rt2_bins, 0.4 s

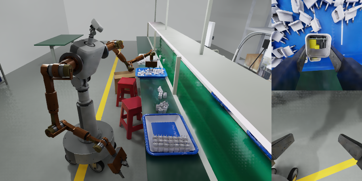R 605 -443 -189, 49 -2 -87, -1 -100 1, 84. L 466 916 85, -3 18 -98, 98 19 0, 33. Base. Head 48 45. Camera 921 -1167 857, -27 85 -45, 95 31 0

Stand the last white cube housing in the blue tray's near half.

0 128 128 128 128 128 128 1 124 125 89 125 130 126 255 128 128 128 128 128
